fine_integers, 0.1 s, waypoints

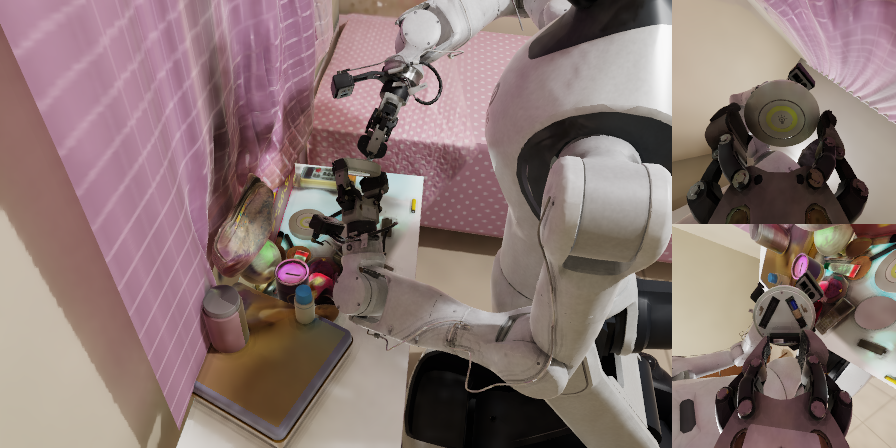R 332 -84 281, 20 78 -59, 26 -63 -74, 40. L 350 -53 262, 27 -82 50, 54 56 63, 94. Camera 174 754 936, 19 -68 -71, -97 -26 -1
33193,-8445,28087,-22251,-1828,-3694,4001,35028,-5265,26165,9015,5423,-3986,9423

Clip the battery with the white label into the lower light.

33101,-8093,27700,-22225,-1812,-3704,2620,35047,-5231,26169,9030,5416,-4040,6022
